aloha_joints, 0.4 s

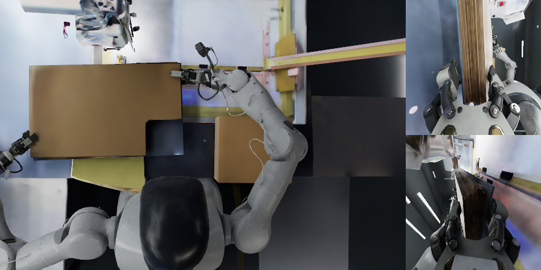R joints -158 66 125 -71 103 -29 40, 525 -13 86, 16 93 -32, 4 -33 -94, 63. L joints 134 -30 -129 -76 -60 -32 -77, 291 497 84, 64 -73 -24, -2 -33 94, 63. Camera 270 -10 1417, 2 -8 -100, 0 -100 8
[2.344, -0.527, -2.257, -1.334, -1.054, -0.551, -1.336, 0.52, -2.750, 1.152, 2.174, -1.242, 1.794, -0.507, 0.704, 0.52]

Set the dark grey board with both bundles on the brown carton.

[2.365, -0.519, -2.282, -1.349, -1.074, -0.546, -1.336, 0.38, -2.719, 1.157, 2.162, -1.256, 1.810, -0.512, 0.708, 0.45]
